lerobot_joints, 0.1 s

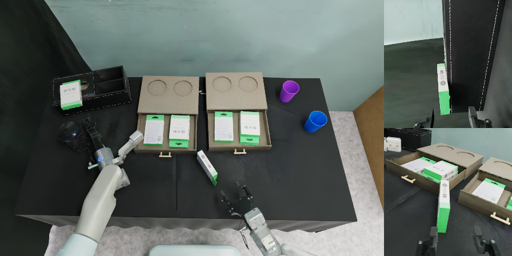R joints 7 65 -73 -118 25 -17 -38, 332 -100 87, 83 51 -21, 54 -83 13, 49. L joints -11 22 23 -75 52 43 16, 557 416 95, 85 52 -4, -4 -2 -100, 49. Camera 150 4 916, 44 4 -90, 5 -100 -2
{"right_j1.pos": 7.0, "right_j2.pos": 64.6, "right_j3.pos": -72.7, "right_j4.pos": -117.9, "right_j5.pos": 25.3, "right_j6.pos": -17.2, "right_j7.pos": -37.6, "right_grip.pos": 70, "left_j1.pos": -11.4, "left_j2.pos": 22.5, "left_j3.pos": 23.2, "left_j4.pos": -75.1, "left_j5.pos": 51.8, "left_j6.pos": 43.3, "left_j7.pos": 16.2, "left_grip.pos": 71}

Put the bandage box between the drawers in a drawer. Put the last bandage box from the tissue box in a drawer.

{"right_j1.pos": 6.1, "right_j2.pos": 62.1, "right_j3.pos": -73.3, "right_j4.pos": -115.3, "right_j5.pos": 25.6, "right_j6.pos": -19.8, "right_j7.pos": -37.5, "right_grip.pos": 71, "left_j1.pos": -14.7, "left_j2.pos": 19.8, "left_j3.pos": 21.8, "left_j4.pos": -69.9, "left_j5.pos": 51.7, "left_j6.pos": 43.4, "left_j7.pos": 19.3, "left_grip.pos": 71}
